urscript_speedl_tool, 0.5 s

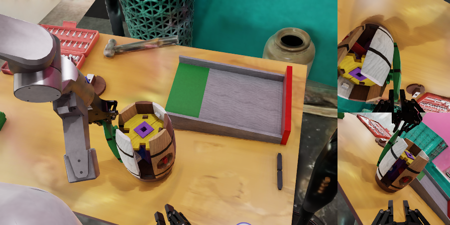R -56 621 248, -25 25 93, 75 -55 35, 18. L -177 552 426, 6 94 34, -99 10 -10, 11. Camera 725, -6 78 62, 100 8 0

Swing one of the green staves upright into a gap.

speedl(in_tool([-0.001, 0.000, 0.000, 0.00, 0.00, 0.00]), a=5) # right
rq_move(194) # right
speedl(in_tool([0.001, -0.015, 0.003, 0.08, 0.00, 0.20]), a=5) # left
rq_move(255) # left
